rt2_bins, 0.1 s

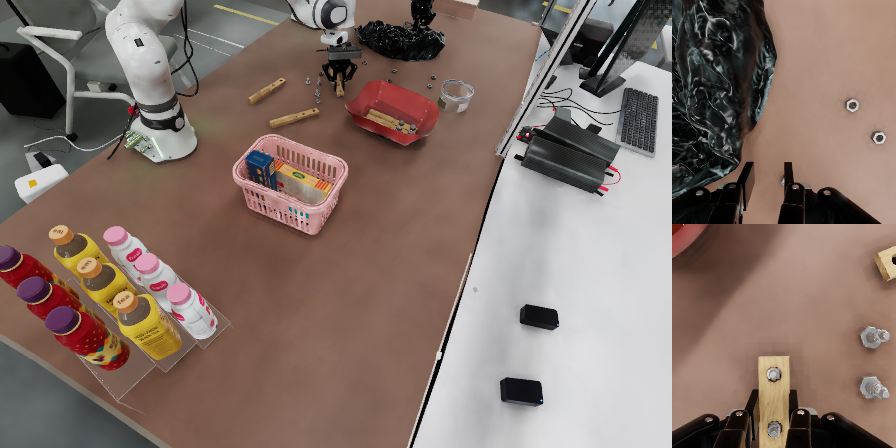R 333 38 26, 11 -14 -98, -81 -58 -1, 27. L 510 385 161, 0 0 -100, 80 -60 0, 29. Camera 847 -1137 852, -22 55 -80, 89 45 6

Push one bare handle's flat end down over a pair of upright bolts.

0 128 128 128 129 128 128 255 128 128 128 128 128 128 171
